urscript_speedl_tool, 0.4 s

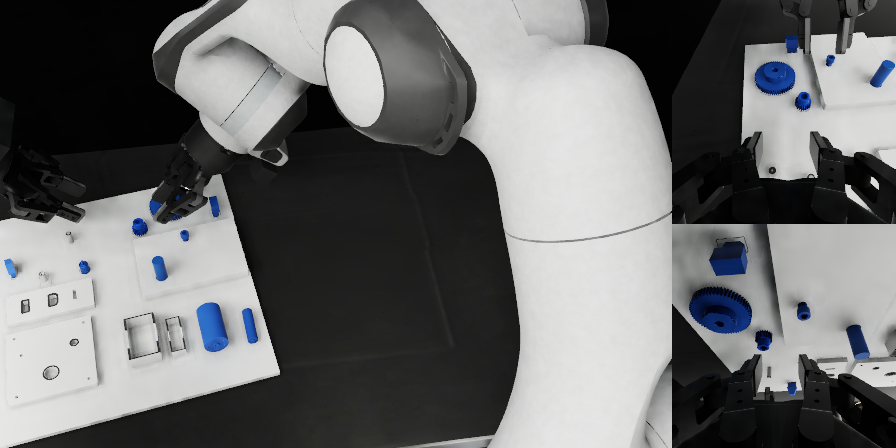R -246 778 745, -64 76 -14, 20 -1 -98, 34. L -386 791 763, 69 70 15, 21 0 -98, 43. Camera 858, 0 74 67, 100 0 0

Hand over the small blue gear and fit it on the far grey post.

speedl(in_tool([-0.007, -0.016, 0.025, 0.00, -0.04, -0.01]), a=5) # right
rq_move(154) # right
speedl(in_tool([-0.001, 0.000, 0.001, 0.00, 0.00, 0.00]), a=5) # left
rq_move(128) # left
